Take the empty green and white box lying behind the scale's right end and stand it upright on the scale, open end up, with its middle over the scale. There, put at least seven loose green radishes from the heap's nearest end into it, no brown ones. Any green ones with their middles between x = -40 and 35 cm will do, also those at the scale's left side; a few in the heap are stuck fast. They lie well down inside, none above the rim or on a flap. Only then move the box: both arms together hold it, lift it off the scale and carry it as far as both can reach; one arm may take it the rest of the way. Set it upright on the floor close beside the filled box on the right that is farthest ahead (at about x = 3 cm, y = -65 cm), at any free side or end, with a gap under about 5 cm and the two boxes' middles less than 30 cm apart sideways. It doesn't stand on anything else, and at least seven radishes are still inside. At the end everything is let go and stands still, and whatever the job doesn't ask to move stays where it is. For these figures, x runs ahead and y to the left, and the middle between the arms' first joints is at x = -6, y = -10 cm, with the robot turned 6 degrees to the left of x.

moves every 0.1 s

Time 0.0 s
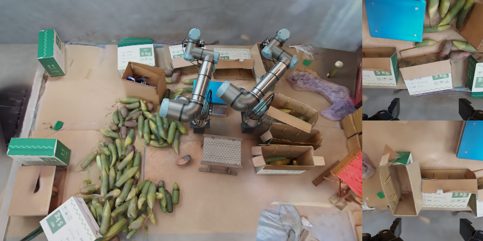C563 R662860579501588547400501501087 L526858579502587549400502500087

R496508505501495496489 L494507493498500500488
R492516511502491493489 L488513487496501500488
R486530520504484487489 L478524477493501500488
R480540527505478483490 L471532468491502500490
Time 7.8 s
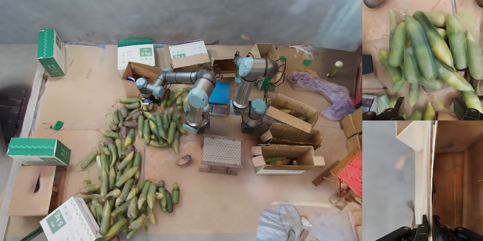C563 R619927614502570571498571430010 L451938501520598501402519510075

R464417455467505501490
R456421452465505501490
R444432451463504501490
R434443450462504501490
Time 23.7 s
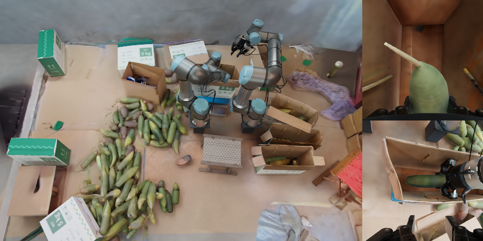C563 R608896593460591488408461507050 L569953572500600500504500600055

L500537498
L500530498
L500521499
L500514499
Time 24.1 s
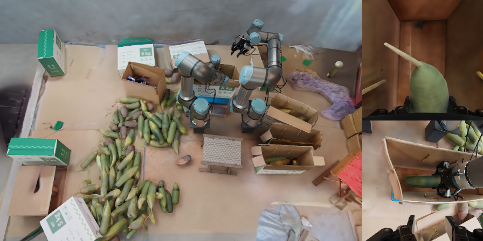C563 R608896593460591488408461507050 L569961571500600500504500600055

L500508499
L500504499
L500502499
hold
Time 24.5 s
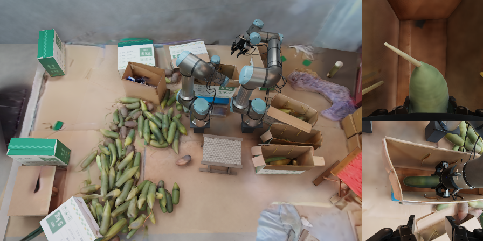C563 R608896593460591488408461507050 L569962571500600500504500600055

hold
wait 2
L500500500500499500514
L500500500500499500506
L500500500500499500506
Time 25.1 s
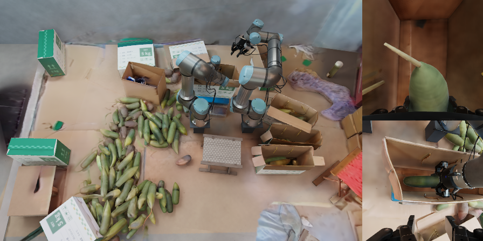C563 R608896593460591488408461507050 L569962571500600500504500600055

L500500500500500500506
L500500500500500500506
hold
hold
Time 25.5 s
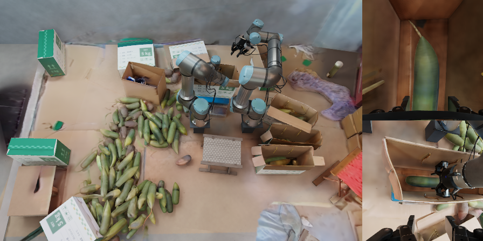C563 R608896593460591488408461507050 L569962571500600500503500600061

hold
hold
hold
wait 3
L500486500
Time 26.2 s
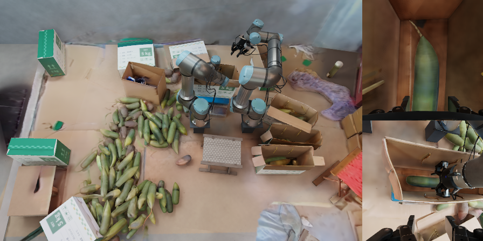C563 R608896593460591488408461507050 L569962571500600500503500600061

L500472500
L500450500
L500433501
L500420500
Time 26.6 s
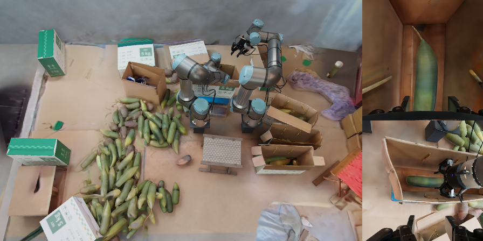C563 R608896593460591488408461507050 L569952571500600500503500600061

L500413500
L500408499501500498500
L500405499501500497500
L500406500501500492500
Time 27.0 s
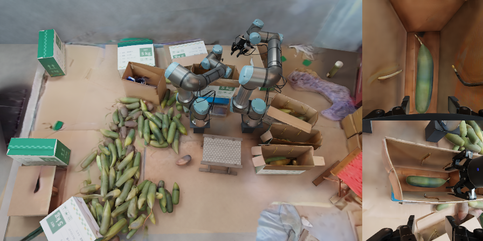C563 R608896593460591488408461507050 L570931571501600500504500600061

L500407500500500488500
L500419500500500486500
L500431501500500486500
L500452500500500489500
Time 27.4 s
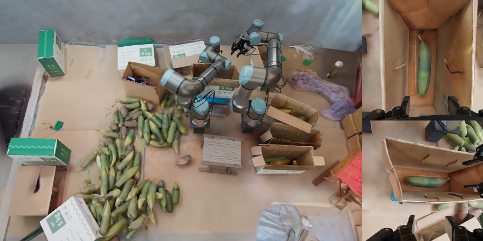C563 R608896593460591488408461507050 L570911571511599500504500600061

L500469501500499493500
L500483500500499496500
L500491500
L500495500
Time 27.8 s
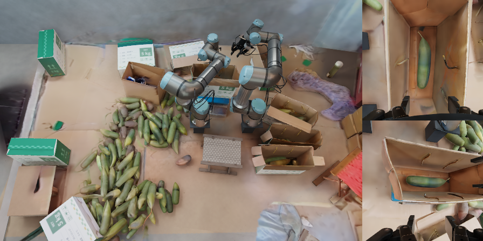C563 R608896593460591488408461507050 L570906571515599499503500600061

L500497500
L500498501
hold
hold
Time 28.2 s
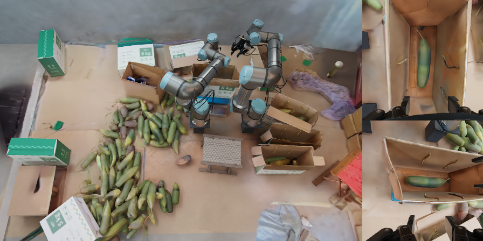C563 R608896593460591488408461507050 L570905571516599500503500600061

hold
hold
hold
L486501506500496500519
L472501513500491500519
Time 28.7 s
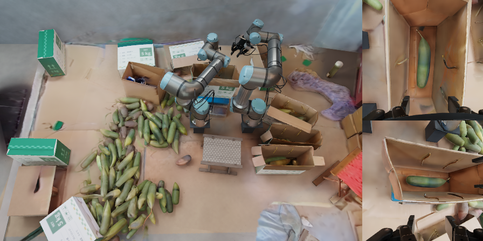C563 R608896593460591488408461507050 L569905572516599500502500600061

L448500522500484500519
L429500530500478500519
L412500531500473501509
L400500529500470502500
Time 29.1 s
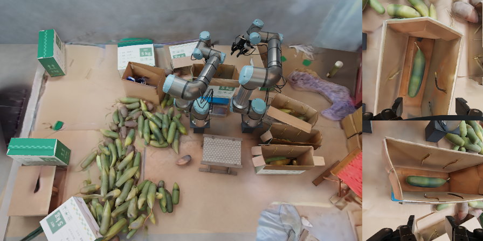C563 R608896593460591488408461507050 L554905578515599502485500599080

L392500521500469503500
L387500513500468504500
L385500501500468504500
L384501492500468505500
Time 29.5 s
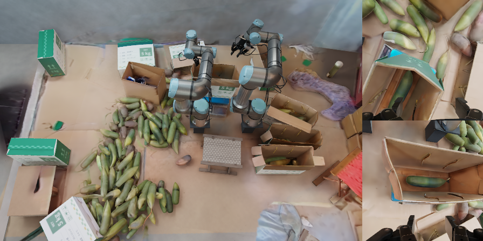C563 R608896593460591488408461507050 L527905583511599506460499592080

L386503480499468505500
L387505471499469506500
L392510460498469506500
L395515452497469506500
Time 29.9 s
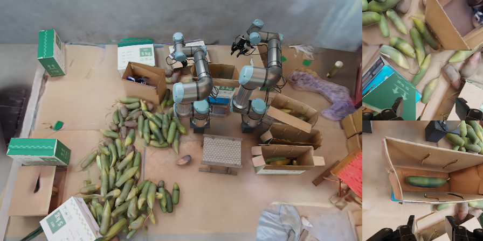C563 R608896593460591488408461507050 L500907578505600508437497578080

L402522442497469506500
L408528434496470506500
L418534425496470505500
L426539419496471505500
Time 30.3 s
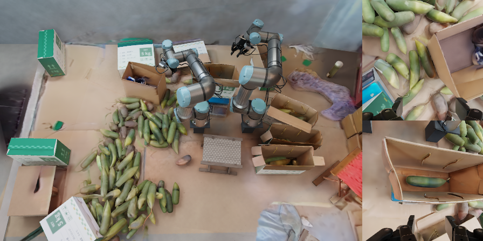C563 R608896593460591488408461507050 L477913563498600505420496560080

L438545413495471504500
L447549409495471504500
L459553406495472504500
L469556403495472504500
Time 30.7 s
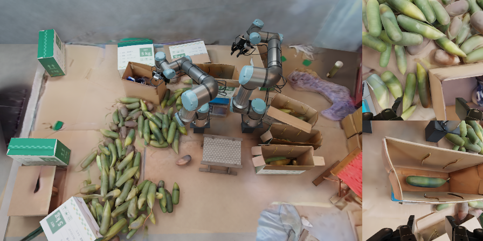C563 R608896593460591488408461507050 L462924542494600500408495539080

L484561404495473503500
L497565405495474503500
L513569409495476502500
L525572414496477502500
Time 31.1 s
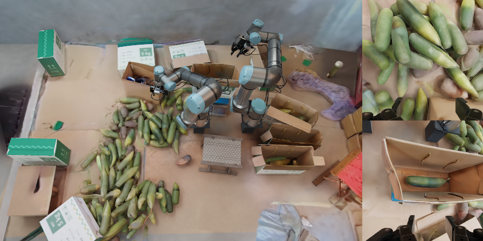C563 R608896593460591488408461507050 L460939520492600495402493518080

L533571421496479502500
L537570426496481502500
L534560438497484501500
L530551448497487501500
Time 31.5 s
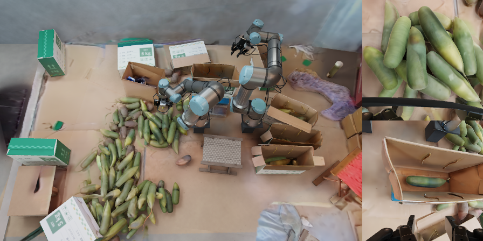C563 R608896593460591488408461507050 L467956502492599490400492502080

L521534465498491501500
L514522478499494500500
L508512488499497500500
L504506493
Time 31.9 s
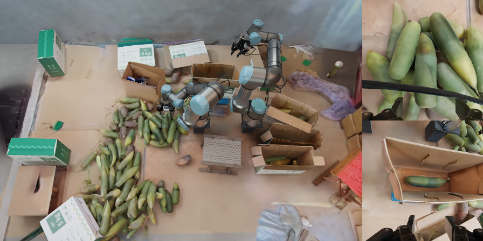C563 R608896593460591488408461507050 L471962495492599489400492496080

L502503496
L501502498
hold
hold
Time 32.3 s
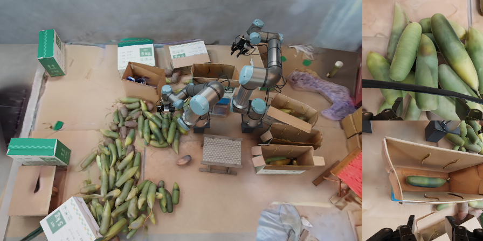C563 R608896593460591488408461507050 L472963494492599488400492496080

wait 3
L500511499498499500500
L499522497496499500500
L498533495495498500500
L498541494494498500500
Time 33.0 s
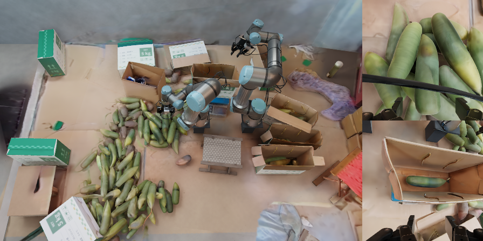C563 R608896593460591488408461507050 L471967494492599486400492495080

L498543493495498500500
L498543493496499500500
L498536493
L499530494
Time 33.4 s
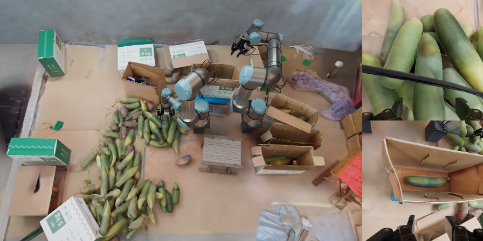C563 R608896593460591488408461507050 L471977492493598482401491494080

L499525495
L499521495
L499515497
L499510498
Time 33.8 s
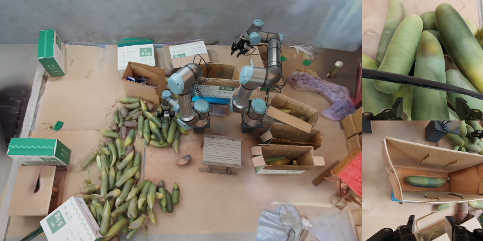C563 R608896593460591488408461507050 L471983491493598481401491494080

L500505499500500500460
L500503499500500500460
L500501499500500500460
hold
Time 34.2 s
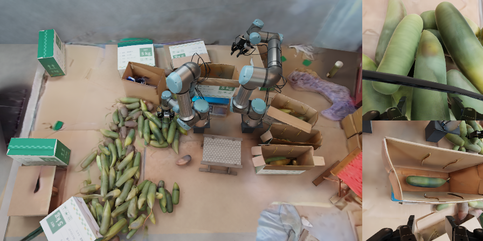C563 R608896593460591488408461507050 L470984491492598481401491494062

L500500500500500500460
L500500500500500500460
L500500500500500500460
L500500500500500500460
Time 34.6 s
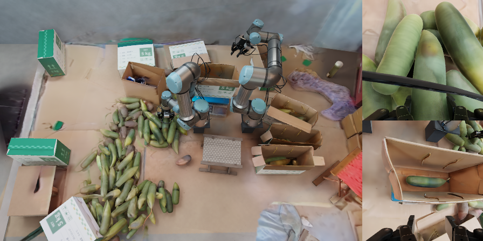C563 R608896593460591488408461507050 L470984491492598481401491494053

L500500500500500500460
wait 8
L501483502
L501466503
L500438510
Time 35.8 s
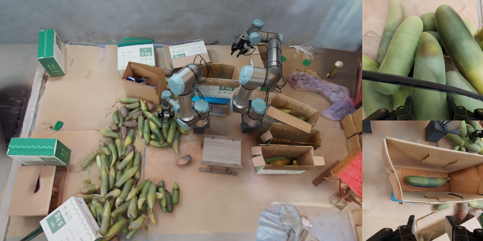C563 R608896593460591488408461507050 L471981491493598481401492494051

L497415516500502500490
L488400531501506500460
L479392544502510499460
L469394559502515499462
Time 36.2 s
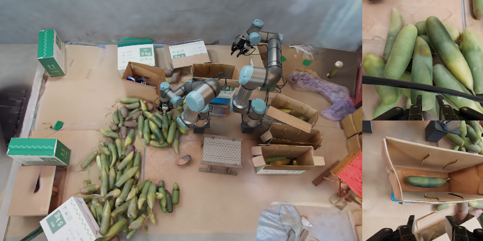C563 R608896593460591488408461507050 L468959498492598482400492498017

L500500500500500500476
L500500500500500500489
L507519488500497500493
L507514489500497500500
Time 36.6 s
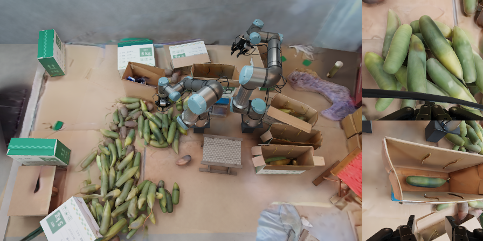C563 R608896593460591488408461507050 L466955501492598483400492501000

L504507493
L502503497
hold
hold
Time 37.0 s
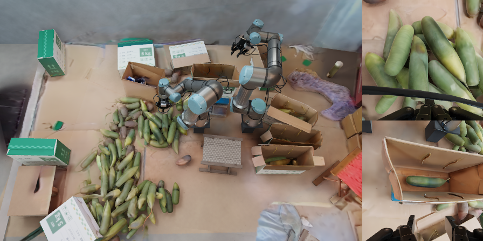C563 R608896593460591488408461507050 L467956500492598482400492500000

hold
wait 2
L505507493503499501540
L511514485506497501540
L515520480508496501540
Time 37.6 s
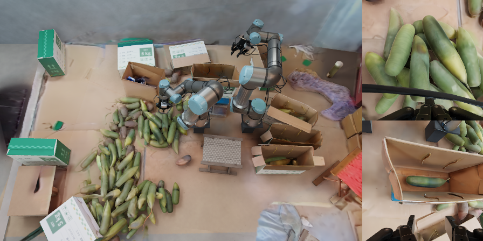C563 R608896593460591488408461507050 L468958498492598485400492498005

L518523477509495501540
L514518482507497501540
L510512487505498501540
L506507493502499500537
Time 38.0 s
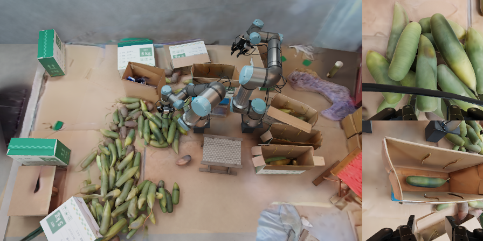C563 R608896593460591488408461507050 L471962494492599490401491495043

L503503496501500500537
L501501498500500500531
L500501499500500500518
L500500500500500500505
